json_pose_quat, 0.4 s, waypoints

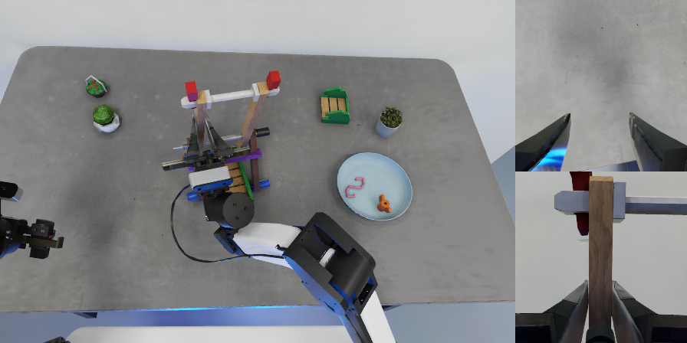R 419 62 279, 85 22 48, 28 -96 -4, 16. L 219 340 197, 41 -7 -91, -14 -99 1, 47. Camera 3 -1 842, 48 -7 -88, -1 -100 8
{"right": {"position": [0.419, 0.062, 0.279], "rotation": [0.130, -0.508, -0.054, -0.850], "gripper": 0.016}, "left": {"position": [0.219, 0.340, 0.197], "rotation": [0.019, 0.974, -0.069, 0.213], "gripper": 0.047}}

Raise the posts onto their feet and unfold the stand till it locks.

{"right": {"position": [0.420, 0.070, 0.264], "rotation": [0.139, -0.499, -0.070, -0.853], "gripper": 0.000}, "left": {"rotation": [0.019, 0.974, -0.070, 0.213], "gripper": 0.048}}
